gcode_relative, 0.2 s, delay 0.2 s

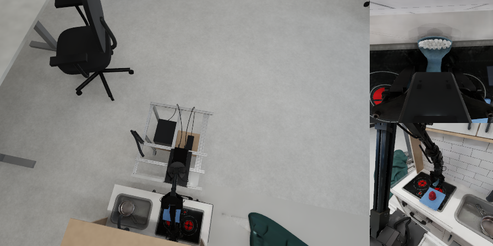R 349 50 81, -1 0 -100, -7 -100 0, 45. Camera 110 68 1434, -32 -6 -94, -17 99 0

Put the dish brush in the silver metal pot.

G91 G1 X1.8 Y0.8 Z-1.5 A-0.2 B0.8 C0.4 S0.0
